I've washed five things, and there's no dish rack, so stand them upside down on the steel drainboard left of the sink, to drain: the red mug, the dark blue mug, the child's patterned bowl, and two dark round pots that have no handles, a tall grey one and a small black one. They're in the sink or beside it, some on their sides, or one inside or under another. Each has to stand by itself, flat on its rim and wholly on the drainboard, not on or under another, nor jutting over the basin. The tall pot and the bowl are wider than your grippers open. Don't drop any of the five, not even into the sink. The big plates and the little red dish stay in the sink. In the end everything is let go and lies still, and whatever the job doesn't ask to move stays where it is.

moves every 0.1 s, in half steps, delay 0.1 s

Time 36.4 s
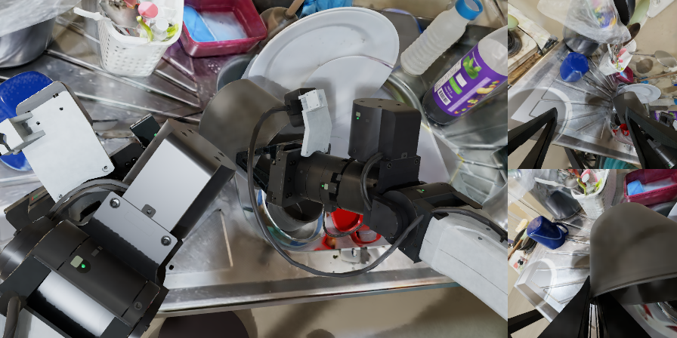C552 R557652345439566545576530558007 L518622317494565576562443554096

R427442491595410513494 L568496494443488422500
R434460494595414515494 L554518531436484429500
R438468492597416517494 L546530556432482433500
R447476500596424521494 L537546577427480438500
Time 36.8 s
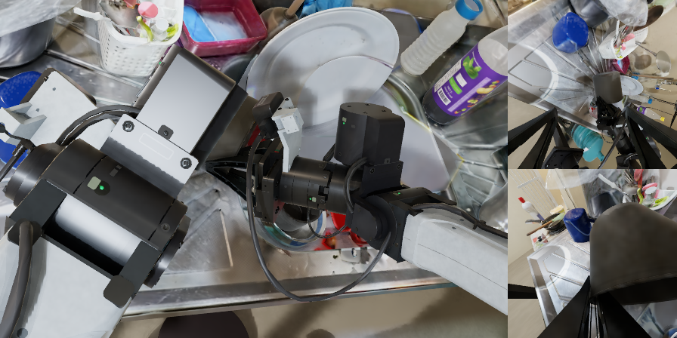C552 R547653339419552529543518588007 L525619319515579560535439572096

R455482505593430525494 L531554588424480442500
R464494511581446523494 L524556595427480448500
R474504514570458519494 L518562596426480454500
R482500513558472515494 L515558575439486464500
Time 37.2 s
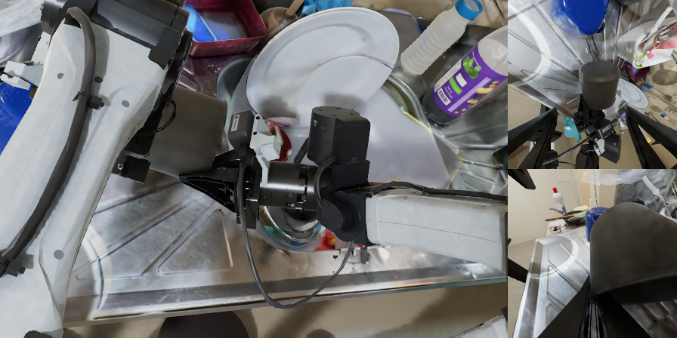C552 R541660337409540512515504599007 L526627339529590534511462592096

R488496514549482512494 L511550558450488472500
R492482515545488511494 L508534526465494480500
R494476513541490508494 L507522509476496486500
R496472510537492508494 L505516497481498489500
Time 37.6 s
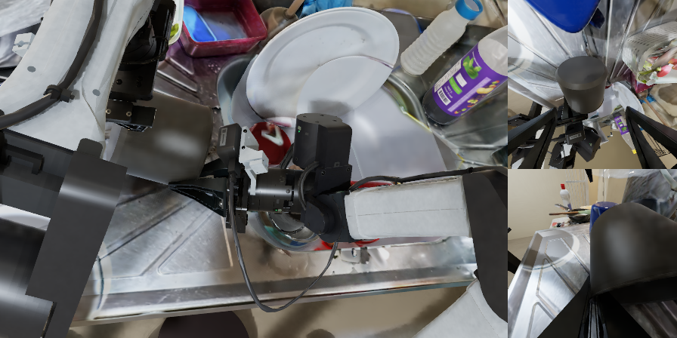C552 R539665337408538508508498600007 L527634352537591520502478597096

R496472510535492507494 L503516494483498491500
R496472510533494507494 L501516496485498492500
R498472510533494507494 L501520496485498494500
R498472510533494507494 L499520496485498494500
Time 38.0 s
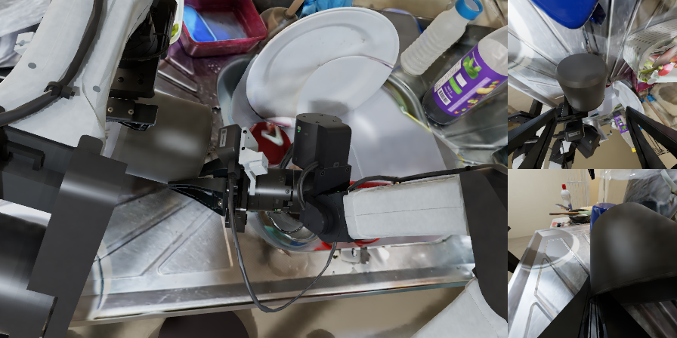C552 R539665337407537508507497600007 L527633352538590519502479598096

R499472508531494507494 L499520496485498494500
R499476508529494507494 L499518496486498496500
R497478506524496504494 L501510496492498497500
R497482506518498503494 L503500496
